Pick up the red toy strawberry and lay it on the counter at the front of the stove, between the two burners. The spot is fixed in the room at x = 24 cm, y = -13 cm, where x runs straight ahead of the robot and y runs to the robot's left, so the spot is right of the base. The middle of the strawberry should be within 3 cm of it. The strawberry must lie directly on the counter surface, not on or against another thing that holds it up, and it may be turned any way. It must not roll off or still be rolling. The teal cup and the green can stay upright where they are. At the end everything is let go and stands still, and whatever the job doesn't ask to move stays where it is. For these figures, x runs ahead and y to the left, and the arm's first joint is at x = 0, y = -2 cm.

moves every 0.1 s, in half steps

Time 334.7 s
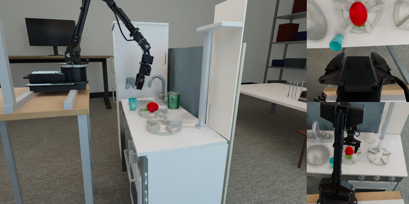C515 R484537441478597502482494598056

R524512507500490492500
R554522515502478482500
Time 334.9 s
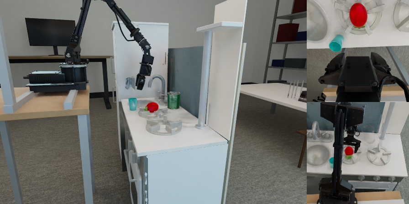C515 R486538441480598502479494598056

R572540522503468474500
R578552524503466472500
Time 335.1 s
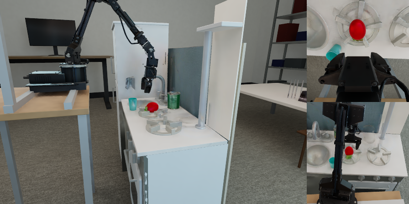C515 R493543442488599501470496595056

R556552523503468476500
R534550519502474480500
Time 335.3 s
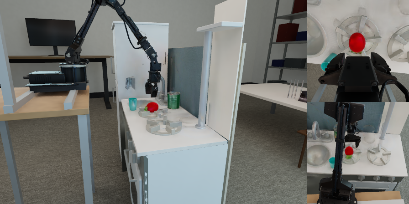C515 R498548443496600501460497592056

R514528512500484490500
R506510510500492496500
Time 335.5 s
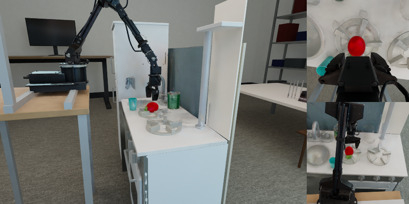C515 R498551443497600501458498591056

R506498512500496496500
R508498512500496496500
R508498512500496496500
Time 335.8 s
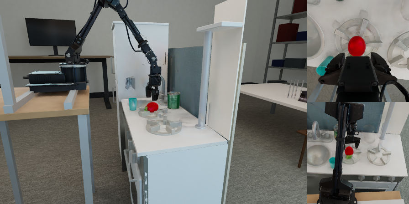C515 R499551443497600501457498590056

R506498510
R504498508
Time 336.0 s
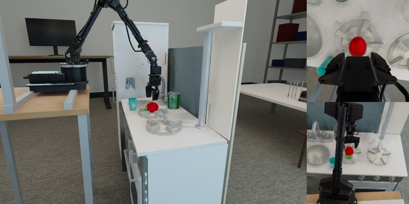C515 R499551444497600501456498590056

R504500504
hold
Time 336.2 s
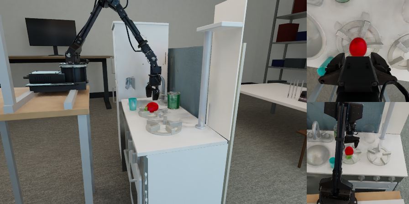C515 R499551444498600501456498590056

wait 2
R502518500
R500534502
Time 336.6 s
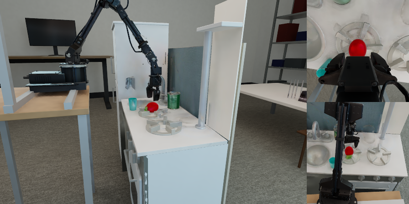C515 R500552444499600501455499590056

R496532500
R496526500
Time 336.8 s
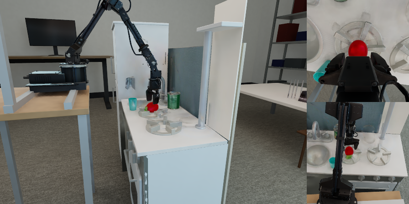C515 R499555444499600501455499590056

R500524500
R500524500
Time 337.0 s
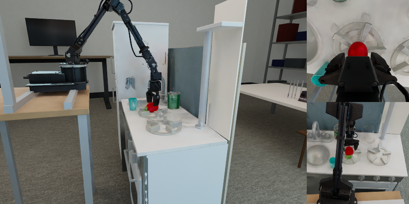C515 R499558444499600501455499590056

R498520500
R498514500
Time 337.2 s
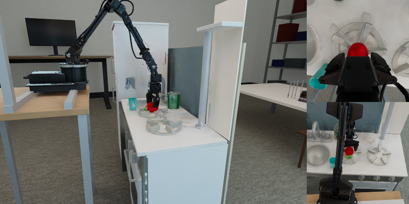C515 R499559444499600500455499590056

R500514502
R500514502
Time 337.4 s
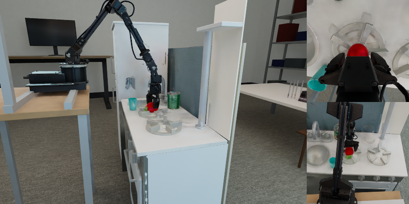C515 R499560444499600500455499589056

R498516500
R500514500
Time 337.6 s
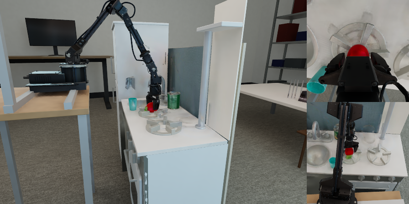C515 R499562444499600500455499589056

R500508500502500500460
R500502500502500500460
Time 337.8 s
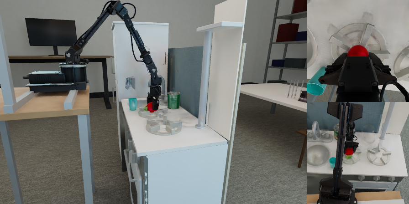C515 R499562444499600500454499589040

R498500500502500500460
R498500500500502500463
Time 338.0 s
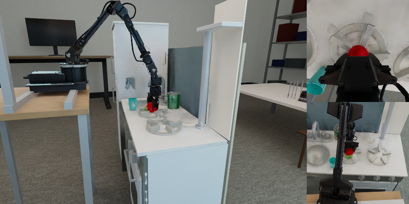C515 R500562444499600500454499589037

R498500498500502500463
R498500500500502500463
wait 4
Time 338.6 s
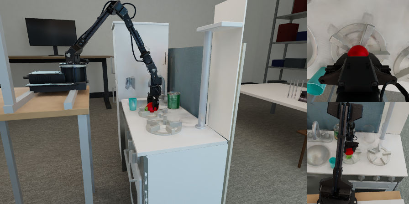C515 R500562444499600500454499589037

R500480498
R500460498
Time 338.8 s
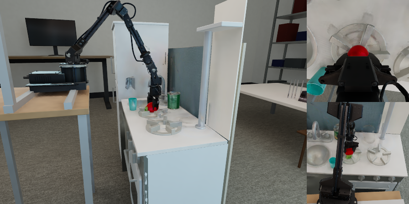C515 R500561444499600501454499589037

R488444482
R479432466
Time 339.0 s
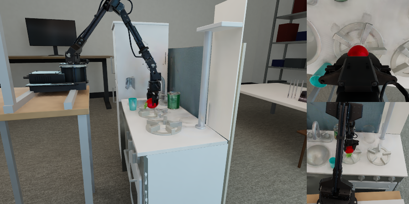C515 R499556444500600501454499589037

R457454435
R444478403
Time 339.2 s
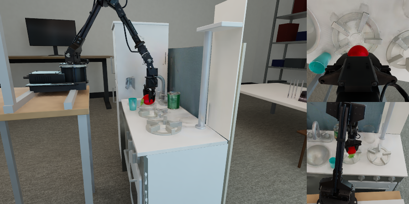C515 R494552438499600500451499587037

R444512403
R456534417502508500490
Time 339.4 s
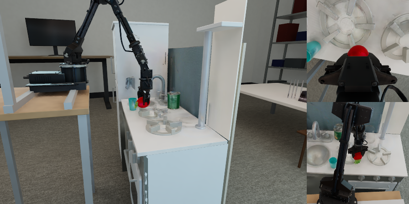C515 R490553429500600501452500587037

R471552447
R479562472500506504490
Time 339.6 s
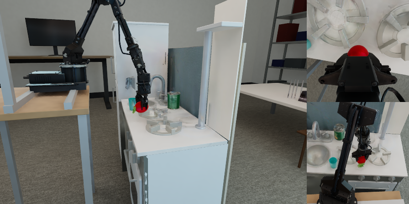C515 R488558425501600501453500588037

R486554490
R490538494
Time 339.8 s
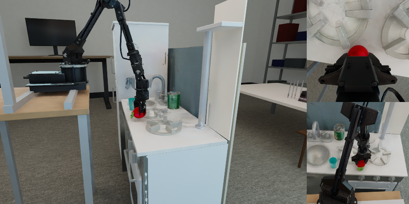C515 R486563425499600501453499588037

R496520496
R500508496
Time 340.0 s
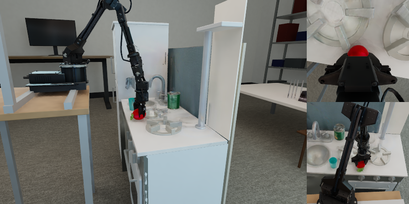C515 R486564425499600501453499588037

R500504494
R500502494
R498502496
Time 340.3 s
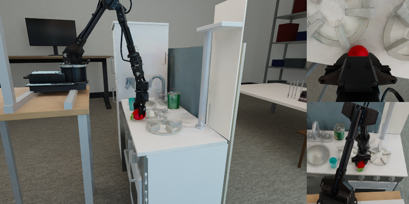C515 R486564425499600501453498588037

R500502496
hold
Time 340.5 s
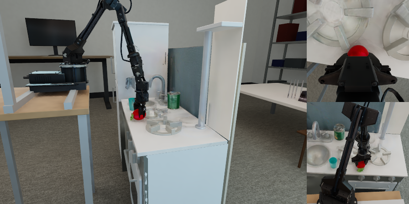C515 R486564425499600501454498589037

hold
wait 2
R498500500502500502519
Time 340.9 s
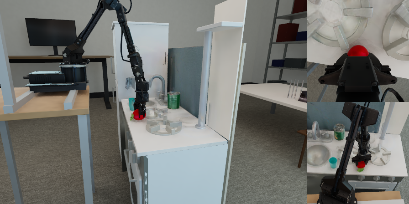C515 R486564424499600501454498589038

R500500500500500500519
R500500500500500500516
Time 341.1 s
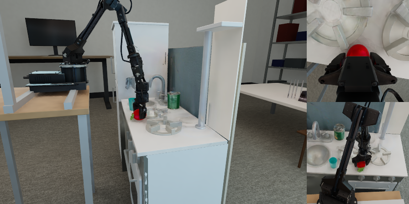C515 R486564424499600502454498589054

hold
hold
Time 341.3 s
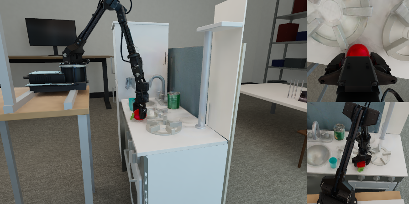C515 R486564424499600502454498589055

hold
hold
R500478500
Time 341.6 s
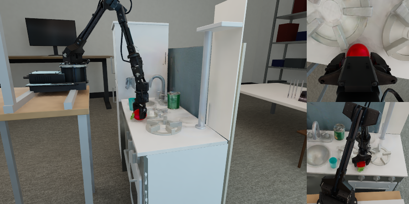C515 R486564424499600502454498589055

R500458500
R500434504
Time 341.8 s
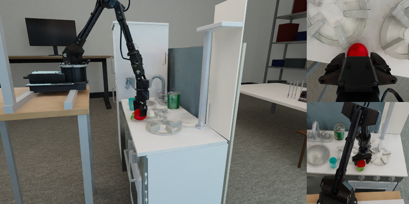C515 R486560424499600502454498589055

R498416508
R497418532
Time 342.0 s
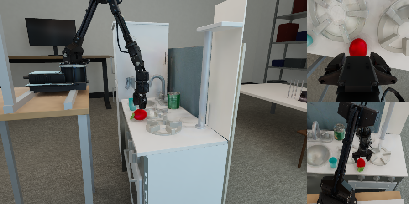C515 R486552425499600502456498590055

R499426556
R495442566
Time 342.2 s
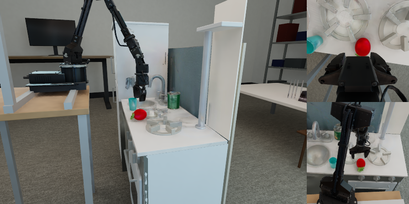C515 R486546430500600502458498591055

R495452564500492500500
R495474540500494500500
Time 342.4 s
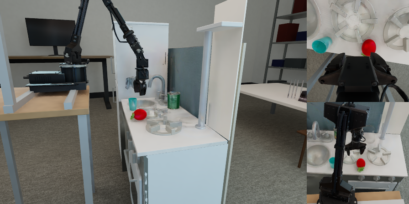C515 R486542435500600502456498590055

R498490518
R496498504
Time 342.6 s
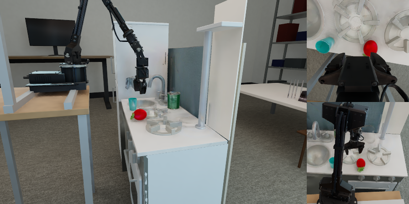C515 R486542436500600502456498590055

R496498504
R496498504
R496498502
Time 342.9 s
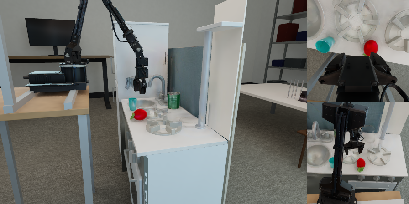C515 R486542436500600502456498590055

hold
hold
